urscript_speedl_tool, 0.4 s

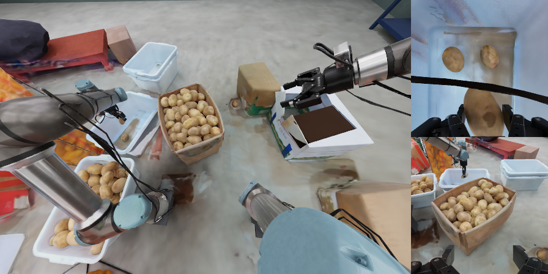R 274 342 336, -66 71 26, 36 0 93, 87. L -671 738 540, 0 100 0, -94 0 35, 58. Camera 941, -3 89 45, 100 4 0

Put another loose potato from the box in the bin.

speedl(in_tool([0.000, 0.000, 0.000, 0.00, 0.00, 0.00]), a=5) # right
rq_move(3) # right
speedl(in_tool([0.009, 0.000, 0.209, 0.00, 0.00, 0.00]), a=5) # left
rq_move(204) # left
